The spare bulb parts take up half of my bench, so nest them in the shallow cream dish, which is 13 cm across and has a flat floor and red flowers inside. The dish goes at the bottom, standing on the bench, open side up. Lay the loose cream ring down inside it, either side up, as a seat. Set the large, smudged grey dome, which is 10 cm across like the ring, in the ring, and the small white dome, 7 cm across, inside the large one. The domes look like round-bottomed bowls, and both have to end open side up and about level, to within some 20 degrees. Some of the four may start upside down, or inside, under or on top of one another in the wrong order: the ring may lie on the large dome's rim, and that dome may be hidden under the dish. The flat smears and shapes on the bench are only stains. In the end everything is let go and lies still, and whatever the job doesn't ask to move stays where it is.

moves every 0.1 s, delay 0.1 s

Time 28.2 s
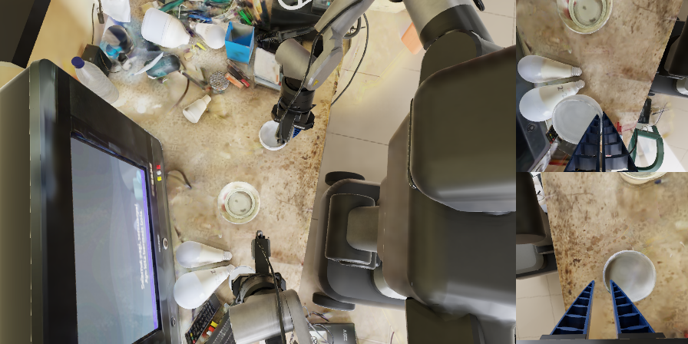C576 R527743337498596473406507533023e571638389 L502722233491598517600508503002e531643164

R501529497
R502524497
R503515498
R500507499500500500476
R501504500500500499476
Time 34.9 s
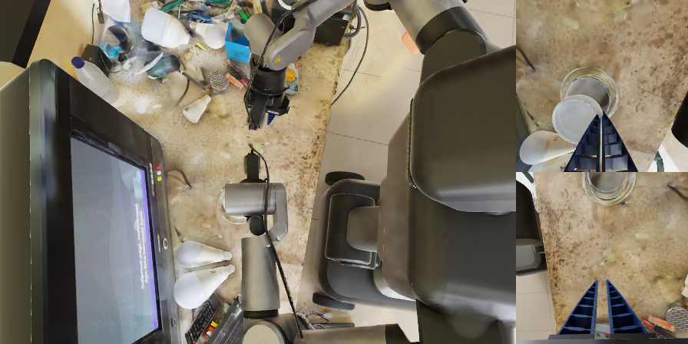C576 R509728342499596473405508530012e565638386 L496736287491598517600508504002e511655213

L501500501
hold
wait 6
L500504501
L500508502
L499518502
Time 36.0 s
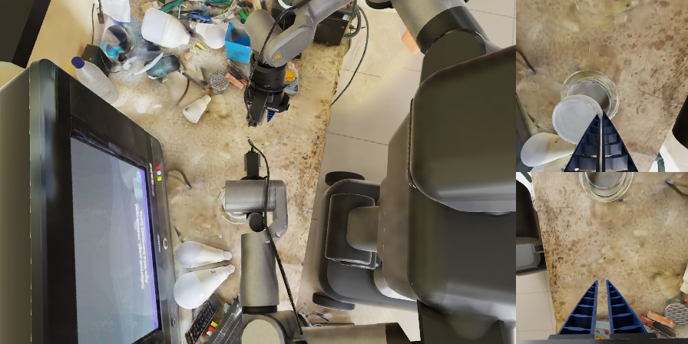C576 R509727344499596473405508531012e566638387 L496736288491598516600508504002e511655215

L499526501e503506506
L499529499500500495499e504506506
L497527498501500492499
L495520499501498493499
L497515499501499495499
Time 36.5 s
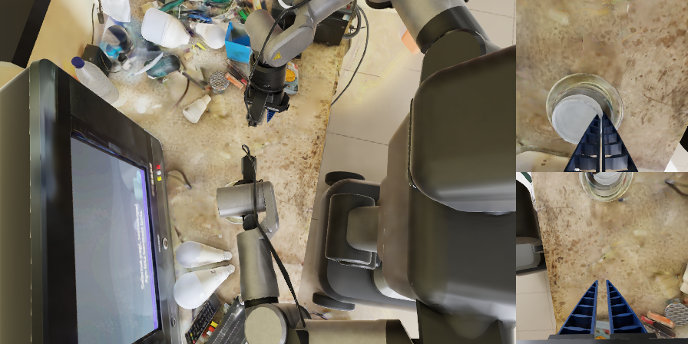C576 R509727344499596473405508531012e566638387 L495748288498599517600502503002e513658218

L497508501501500498514
L497504499500499499508
hold
hold
hold
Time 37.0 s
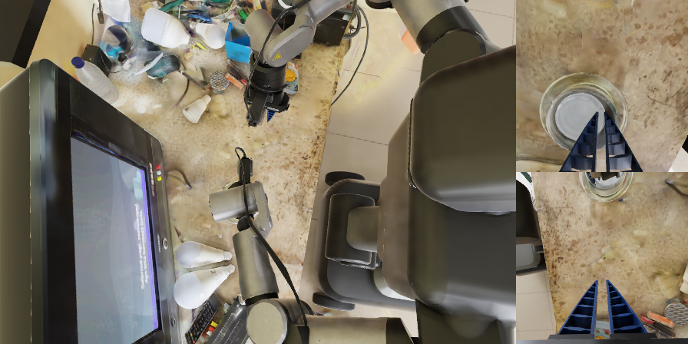C576 R509727344499596473405508531012e566638387 L495751288501598517600498503008e513659220

hold
L500497500
L500493500
L499482497
L497473493501499501500
L494472477504498502500
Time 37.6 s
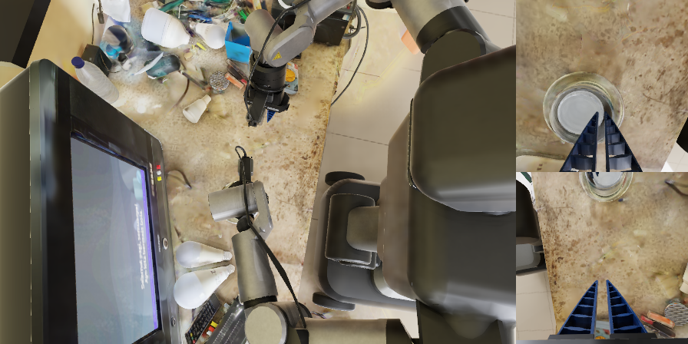C576 R509727344499596473405508531012e566638387 L495747287501598518600498504008e513657216

L493474462506497501500
L491479448506495501510
L492480446507494501510
L492481443508494501511
L492481443508494502506
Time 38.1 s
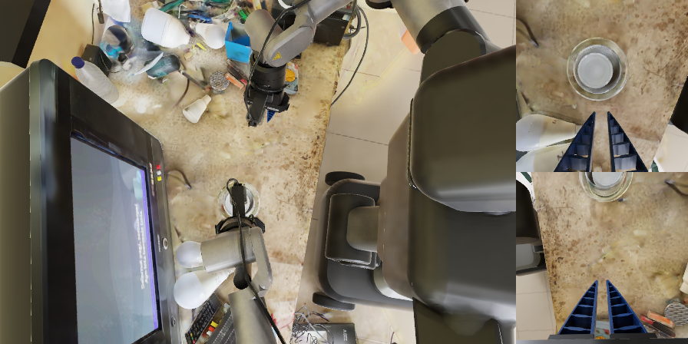C576 R509727344499596473405508531012e566638387 L491734267498596529599499510018e515650190

L492482443507494502508e533484444
L492482444507495501506e535482451
L494486457506495500506
L495490469503496501500
L499496486
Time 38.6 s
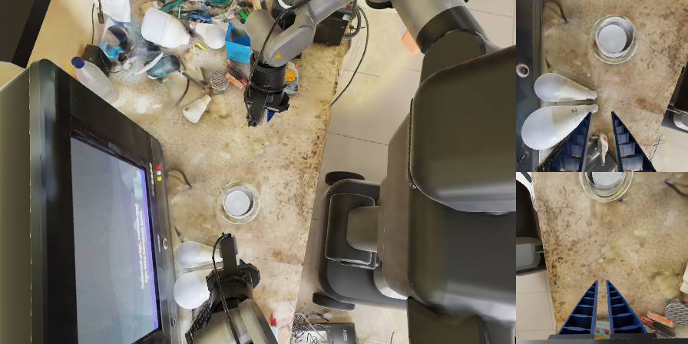C576 R509727344499596473405508531012e566638387 L487726242493591540598500518029e528641166

L500499494
hold
hold
hold
hold
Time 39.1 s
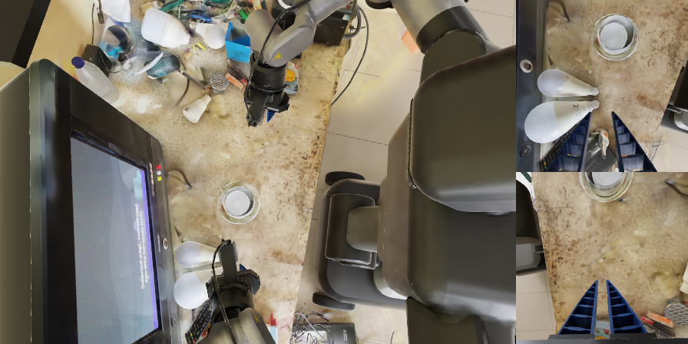C576 R509727344499596473405508531012e566638387 L487725240492591541598500519030e530640164

hold
hold
hold
hold
hold
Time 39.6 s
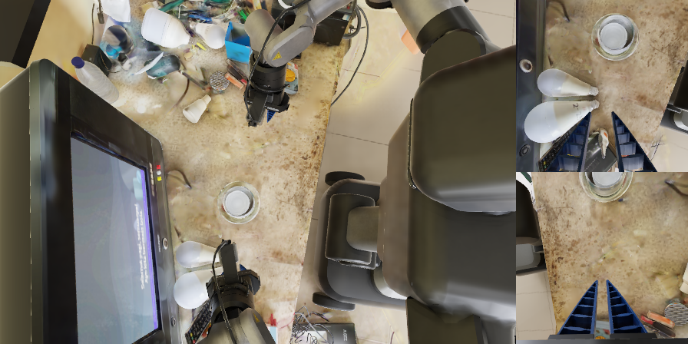C576 R509727344499596473405508531012e566638387 L487725240492591541598500519030e530640164

hold
hold
hold
hold
hold
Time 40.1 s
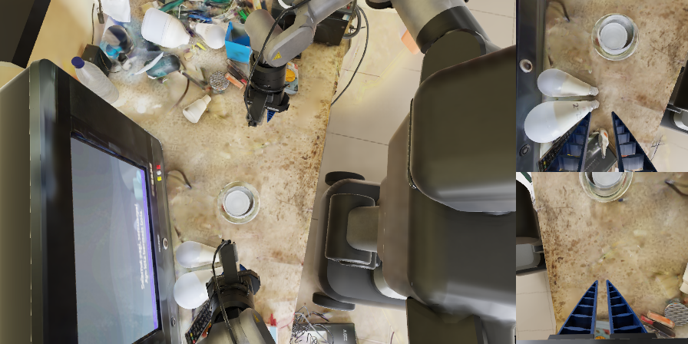C576 R509727344499596473405508531012e566638387 L487725240492591541598500519030e530640164

done
